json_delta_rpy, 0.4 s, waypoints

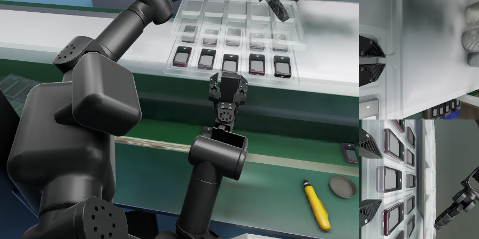R 435 250 474, 34 94 -8, 94 -35 -1, 70. L 673 427 574, 67 -24 -71, -34 -94 0, 12. Camera 159 -400 1016, 11 67 -73, 99 -17 -1

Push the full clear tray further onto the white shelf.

{"right": {"position": {"x": 7.4, "y": 23.6, "z": 0.2}, "rotation": {"roll": -0.6, "pitch": 0.0, "yaw": 0.3}}, "left": {"position": {"x": 0.0, "y": 0.1, "z": -0.1}, "rotation": {"roll": 0.1, "pitch": 0.0, "yaw": 0.4}, "grip": 0.00}}
